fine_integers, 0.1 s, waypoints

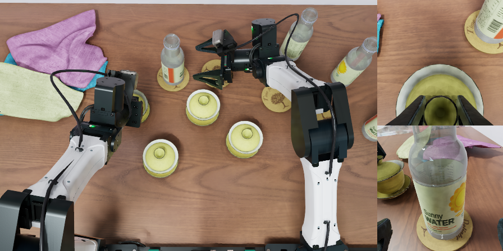R 499 1 95, 7 97 -22, 99 -9 -8, 90. L 385 183 96, 67 -12 -73, -17 -99 0, 27. Camera 23 45 913, 34 -2 -94, 0 -100 2
49859,106,9452,-14690,-12554,-10877,9025,38519,18348,9572,28532,-2425,11231,2735

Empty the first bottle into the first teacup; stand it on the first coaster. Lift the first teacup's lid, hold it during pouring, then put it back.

49724,-336,11911,-14226,-12983,-11511,9100,39031,18439,9212,28693,-2194,10982,1542
